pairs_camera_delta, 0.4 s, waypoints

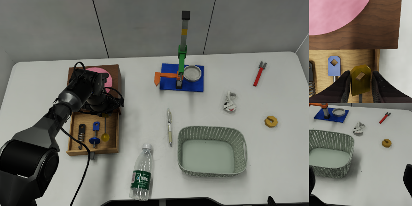R 317 216 590, -8 -54 84, 99 -14 1, 100. L -165 31 883, 5 40 91, 100 -7 -2, 22. Camera 880, -3 -48 -88

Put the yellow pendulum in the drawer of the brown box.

R: position x=+0 y=+0 z=+0 | L: position x=-2 y=+8 z=+10 rotation rx=-1.6 ry=-0.7 rz=-0.1 grip=-11
